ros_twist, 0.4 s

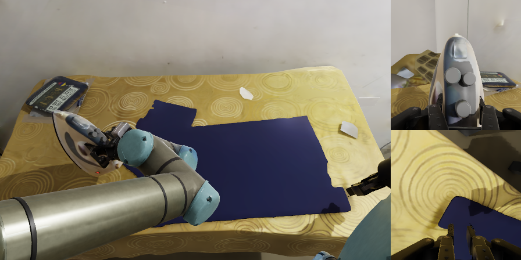R 370 -362 77, 16 31 -94, -50 84 19, 21. L 470 361 181, 39 89 -21, 92 -40 0, 44. Camera 15 10 775, 63 8 -77, 4 -100 -7

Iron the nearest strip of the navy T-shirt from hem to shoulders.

right_twist: {linear: {x: 0.000, y: 0.006, z: -0.018}, angular: {x: 0.27, y: -0.30, z: 0.79}}
right_gripper: {position: 0.014}
left_twist: {linear: {x: -0.028, y: -0.284, z: -0.004}, angular: {x: -0.78, y: 0.31, z: 0.07}}
left_gripper: {position: 0.004}
